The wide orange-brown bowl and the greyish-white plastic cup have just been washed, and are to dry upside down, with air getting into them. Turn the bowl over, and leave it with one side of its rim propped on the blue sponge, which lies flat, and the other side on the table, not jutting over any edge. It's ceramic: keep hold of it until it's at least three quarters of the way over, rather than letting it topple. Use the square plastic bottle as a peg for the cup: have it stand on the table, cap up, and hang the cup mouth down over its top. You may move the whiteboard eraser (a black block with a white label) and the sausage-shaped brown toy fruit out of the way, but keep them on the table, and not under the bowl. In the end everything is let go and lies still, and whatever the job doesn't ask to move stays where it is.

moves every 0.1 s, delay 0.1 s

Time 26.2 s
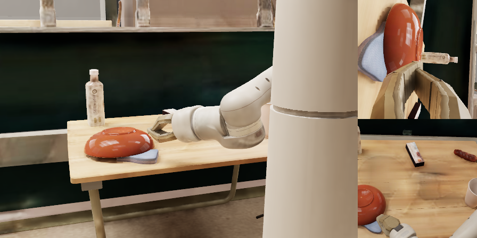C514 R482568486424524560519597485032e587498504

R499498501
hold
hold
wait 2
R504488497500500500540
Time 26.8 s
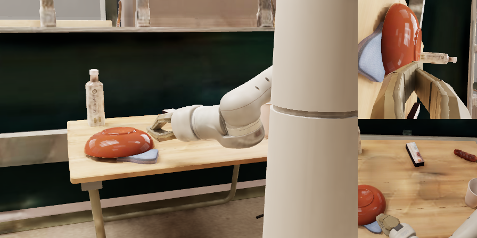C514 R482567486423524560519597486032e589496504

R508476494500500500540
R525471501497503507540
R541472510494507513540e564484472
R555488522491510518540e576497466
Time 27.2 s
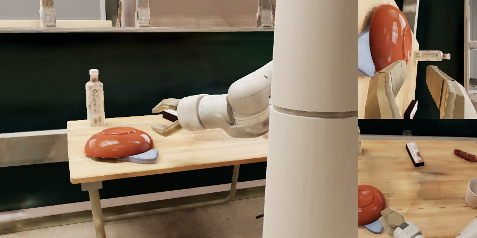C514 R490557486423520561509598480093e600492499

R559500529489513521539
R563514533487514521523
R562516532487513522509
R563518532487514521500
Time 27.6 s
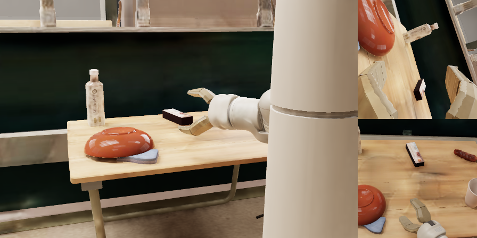C514 R509556496429507570477591467131e623493487

R563518530487514521500
R562518527487514522500
R563518525487514522500
R564518522487513522500
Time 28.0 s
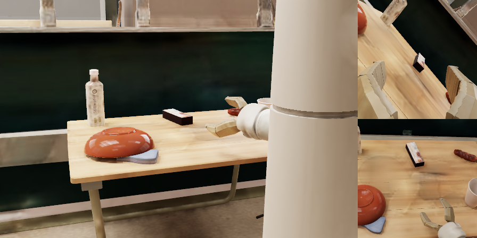C514 R535562510443500582439567458131e644498470

R564517520487513523500
R565517518487514523500e532507454
R564516517487514523500e529505454
R566516516487514523500
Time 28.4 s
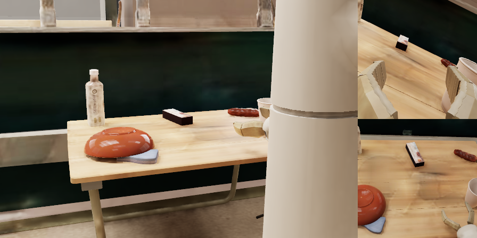C514 R560568518459499591414533461131e655500454

R565515515487513523500
R554513512490511518500
R544509510492509513500
R523506504495504507500
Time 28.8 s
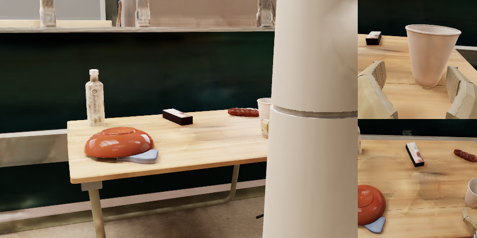C514 R580573524472504596404502472131e662499442

R509502501
R501502499
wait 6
R498501509
R495501518
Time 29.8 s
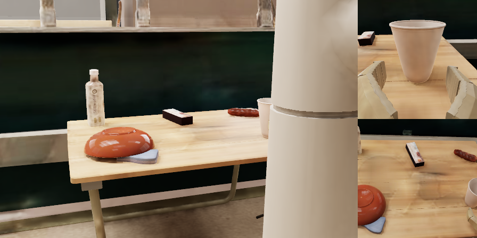C514 R583573525474505596404500474131e662498442

R491501527
R488501532
R489501528
R490501522
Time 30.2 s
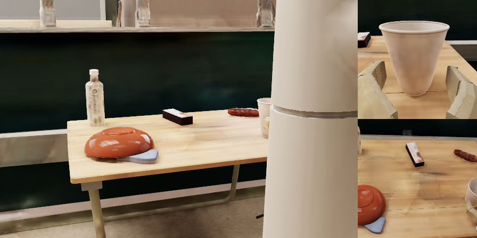C514 R580574536474505596403501474131e660498447

R493501514
R494500509
R496501504
R497500502
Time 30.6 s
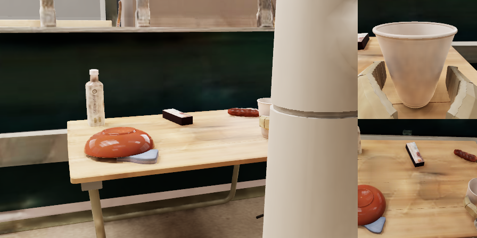C514 R579574540474505596404501474131e658499451

R497500500
R498500500
R498500501
R498500500
R498500500
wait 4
R500500500500501500460
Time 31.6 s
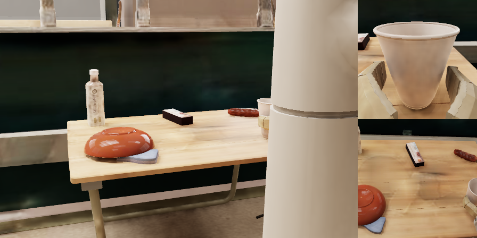C514 R579574540473505596404500473131e658499451

R500500500500501500460
R499500500501500500460
R500500500501500500460
R501500500500500500460
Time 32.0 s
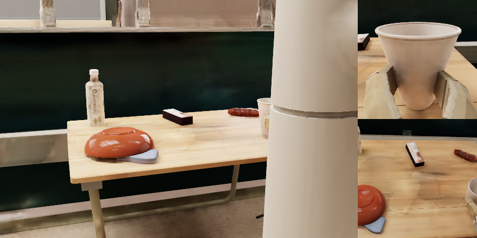C514 R578574540474505596404500474078e658500451

R501500500500500500460
R501500500500500500460
R501500500500500500460
R501496500
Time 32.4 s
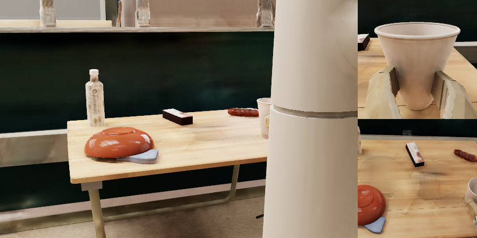C514 R578574540474505596404500474078e658499451

R501493500
R494475503502499496490
R486459507504498493490
R470454515509496486490
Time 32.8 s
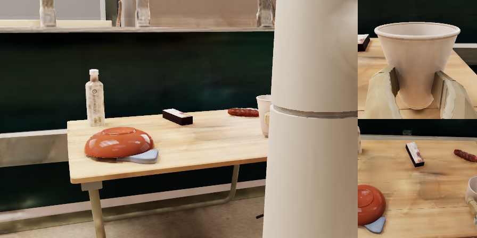C514 R577567541473505596404505473078e656494453

R457459520513494479490
R446464523514492475490
R445465524514491473490
R443465525515491472490
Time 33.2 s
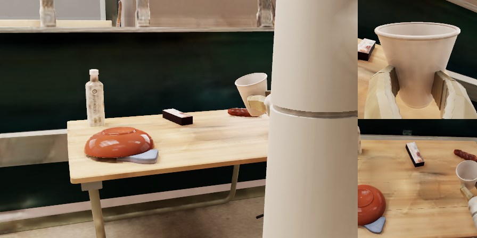C514 R559553549465498594415543469078e646483465

R444466525516491471490
R442467524517491471490
R442468524517491471490
R440470523517491471490
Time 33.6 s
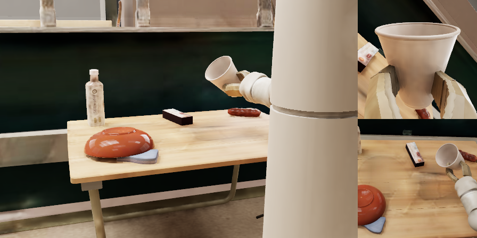C514 R538541559453494588445580476078e629471478

R439470522518492472490
R437471519519492473490
R436473518520492473490
R435475516521493474490
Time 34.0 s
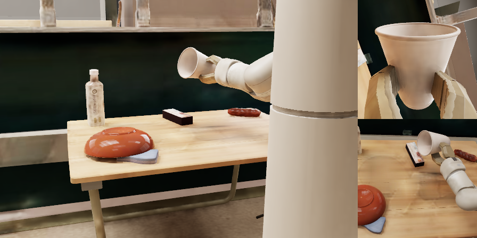C514 R518532566443493582479598494078e613462487

R434476514522493475490
R432480511522493475490
R432481511523493476490
R430483508525493477490
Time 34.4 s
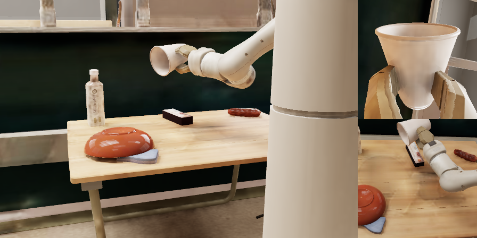C514 R491523573432491573519594529078e591455494

R430485506527493477490
R430489503527493477490
R432490502527493478490
R434491501527492479490
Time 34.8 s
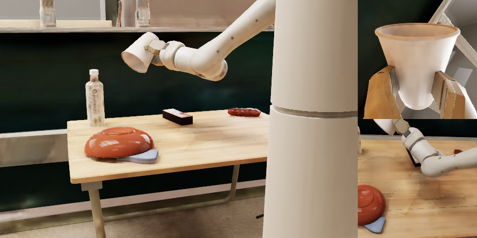C514 R465519575423488562542564564078e570453498

R436492501526493480490
R440494501524494481490
R441495500522494482490
R446496501520494484490
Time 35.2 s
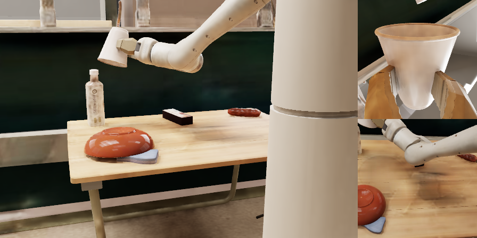C514 R445516576416490553548529583078e554452499

R448497500519494485490
R465504499513496490490
R478509498507498495490
R492509499503499498490
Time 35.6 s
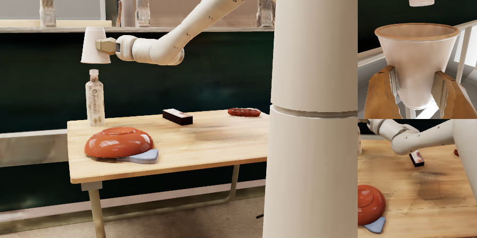C514 R429516577411494546546502589078e542453499

R496503499
hold
hold
hold
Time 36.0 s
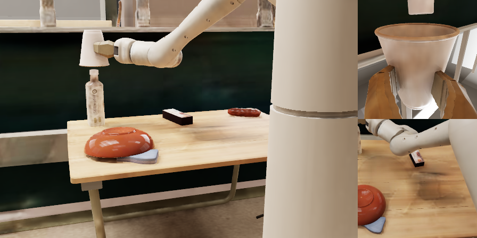C514 R427517577411494545545499589078e539455500

hold
R498511500499500499490
R496522501
R496535500
R497542500
R499546499
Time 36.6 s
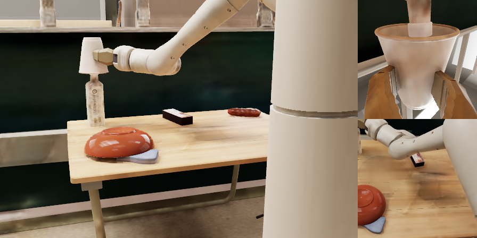C514 R426528577411495545545500589078e536461502

R500546499
R500541499
R499536499
R499526499
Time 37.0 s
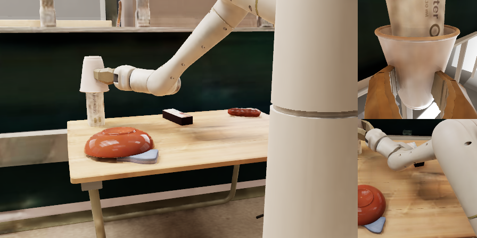C514 R426542577411495545545500589078e533471505

R500519499
R500510500
R500507500
R499503500
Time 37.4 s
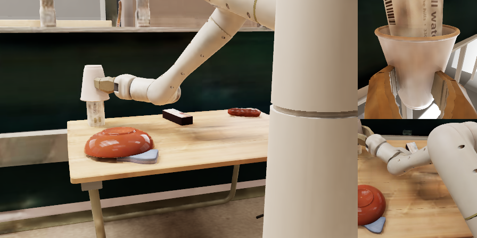C514 R426548577411495545545500589078e531476506

hold
hold
hold
hold
R500500499499500500540
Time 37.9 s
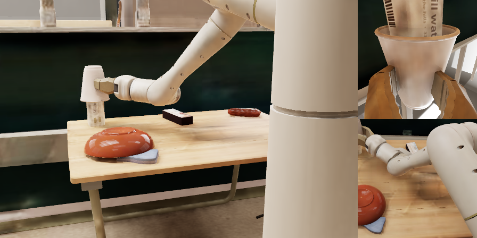C514 R426549577411495545545500589078e531476506

R501500499499500500540
R508500496499500500535
R515500492500500500515
R531498486
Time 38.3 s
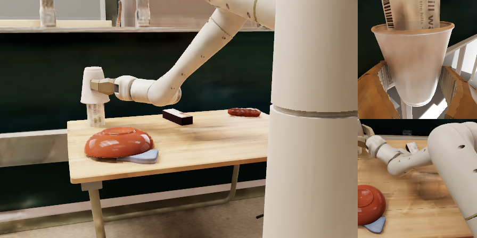C514 R428549576411496545545500589116e533475506

R542497481
R529486490
R509475500
R498480502
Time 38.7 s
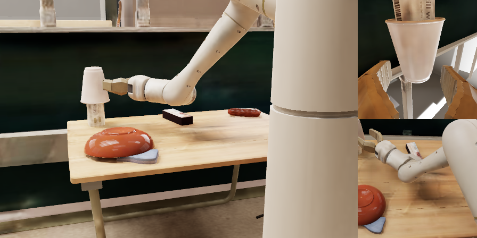C514 R438545571411496545545500589117e540470506

R500492501
hold
hold
hold
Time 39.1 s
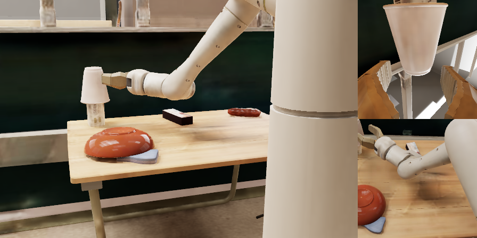C514 R438543571411495545545500589117e541467505

hold
hold
hold
hold
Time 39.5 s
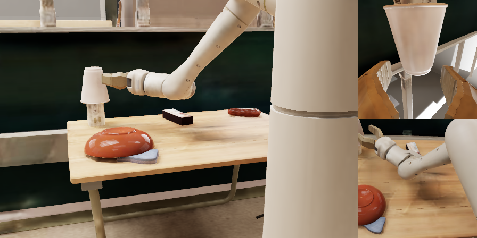C514 R438543571411495545545500589117e541467505

hold
hold
hold
hold
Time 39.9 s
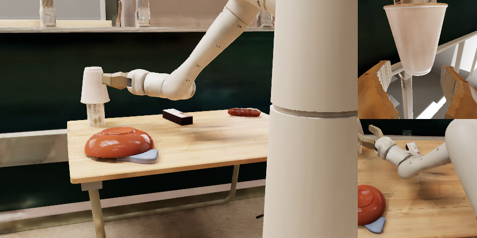C514 R438543571411495545545500589117e541467505

hold
hold
hold
hold
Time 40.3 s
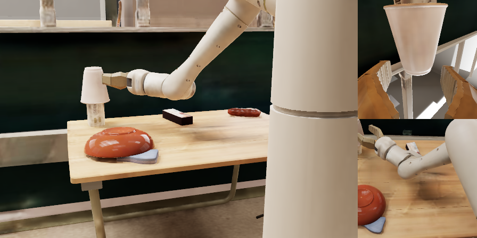C514 R438543571411495545545500589117e541467505

done
